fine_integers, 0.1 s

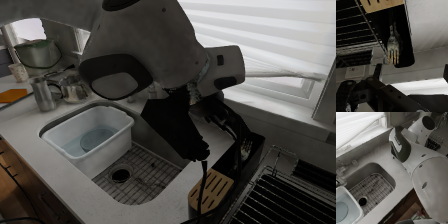R 510 -399 280, 56 -17 -81, 29 96 0, 83. Camera 141 -556 563, 64 56 -52, 65 -76 -2
51043,-39926,27956,3680,24909,-1140,8309

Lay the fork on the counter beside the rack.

51791,-41409,28391,3871,24566,-1295,8309
